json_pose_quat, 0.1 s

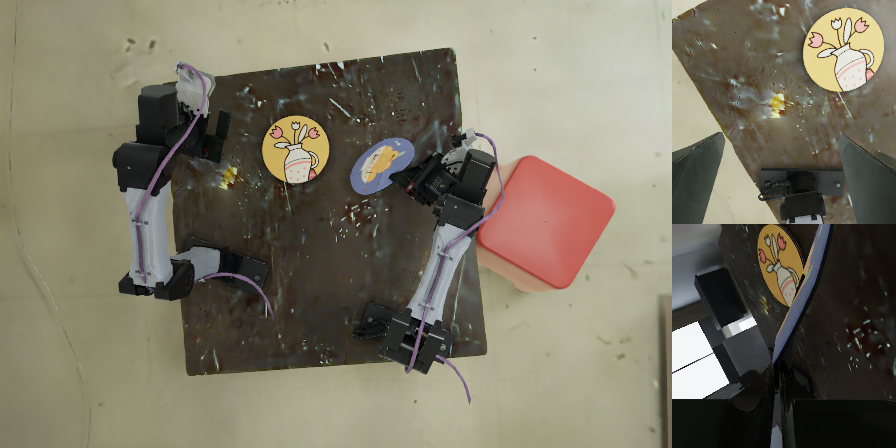R 321 -99 179, 28 76 -59, -20 -56 -81, 3. L 270 274 310, 49 0 -87, -1 -100 0, 87. Camera 213 -184 1559, -2 12 -99, 33 -93 -12
{"right": {"position": [0.321, -0.099, 0.179], "rotation": [0.445, -0.878, 0.154, -0.081], "gripper": 0.003}, "left": {"position": [0.270, 0.274, 0.310], "rotation": [0.001, 0.967, -0.003, 0.255], "gripper": 0.087}}

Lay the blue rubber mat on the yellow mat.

{"right": {"position": [0.325, -0.019, 0.171], "rotation": [0.454, -0.887, 0.074, -0.025], "gripper": 0.000}}
